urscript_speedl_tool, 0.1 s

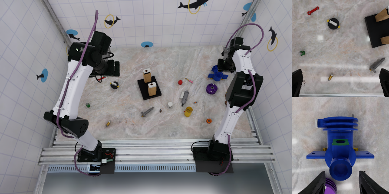R 429 841 649, 5 96 29, 99 -1 -13, 41. L -209 624 486, -2 92 39, 100 1 2, 93. Camera 945, -4 87 49, 100 4 0

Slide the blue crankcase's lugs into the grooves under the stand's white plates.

speedl(in_tool([-0.003, 0.001, 0.024, 0.00, -0.06, 0.00]), a=5) # right
rq_move(147) # right
speedl(in_tool([0.000, 0.000, 0.000, 0.00, 0.00, 0.00]), a=5) # left
rq_move(0) # left
